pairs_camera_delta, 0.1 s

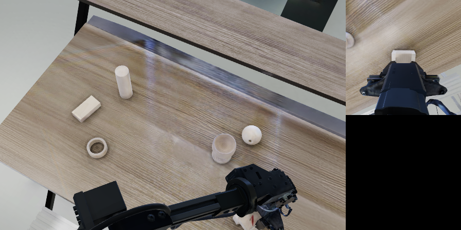R 150 177 721, 1 48 88, 51 75 -42, 28. Camera 810, 0 -48 -88

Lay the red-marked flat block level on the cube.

position x=-2 y=+0 z=+8 rotation rx=+0.4 ry=-0.5 rz=+0.9 grip=-10
